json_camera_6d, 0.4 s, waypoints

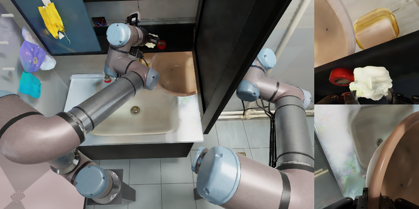R 238 -129 932, -49 10 87, -79 -48 -39, 16. L -28 -327 919, 36 -29 89, -89 -39 23, 50. Camera 1008, -2 -48 -88
{"right": {"position": [0.238, -0.129, 0.932], "rotation": [-0.377, 0.871, -0.316, -0.786, -0.481, -0.388], "gripper": 0.016}, "left": {"position": [-0.028, -0.327, 0.919], "rotation": [-0.281, 0.874, 0.397, -0.890, -0.392, 0.232], "gripper": 0.050}}

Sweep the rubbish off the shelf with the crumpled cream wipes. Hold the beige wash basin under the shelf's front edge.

{"right": {"position": [0.238, -0.129, 0.932], "rotation": [-0.377, 0.870, -0.316, -0.786, -0.482, -0.389], "gripper": 0.000}, "left": {"position": [0.003, -0.315, 0.911], "rotation": [-0.317, 0.856, 0.407, -0.859, -0.442, 0.260], "gripper": 0.010}}
